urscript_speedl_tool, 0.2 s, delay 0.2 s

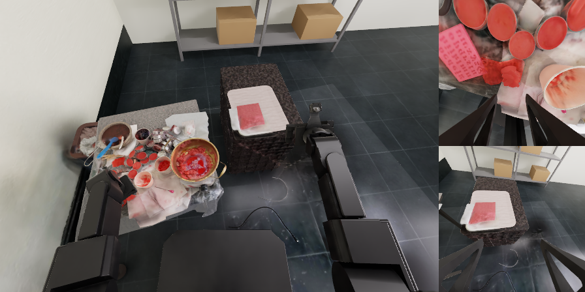R 302 519 384, 8 54 83, 99 -15 0, 99. L -349 685 171, 0 100 0, 75 0 66, 49. Base. Camera 730, 0 87 50, 100 0 0

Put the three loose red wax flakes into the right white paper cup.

speedl(in_tool([0.000, 0.000, 0.000, 0.00, 0.00, 0.00]), a=5) # right
rq_move(2) # right
speedl(in_tool([0.007, -0.005, -0.001, 0.00, 0.00, 0.00]), a=5) # left
rq_move(130) # left
set_base([0.000, 0.000, 0.00])
